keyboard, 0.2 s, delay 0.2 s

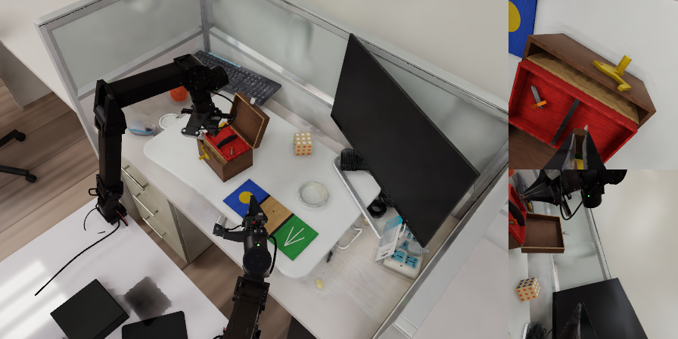R -1 840 545, -7 -18 98, 17 -97 -16, 0. L -125 926 854, 18 98 -10, -91 20 36, 10. Camera 1063, 0 79 61, 100 0 0

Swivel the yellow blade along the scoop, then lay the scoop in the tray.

L> a1 f12 w1 x10
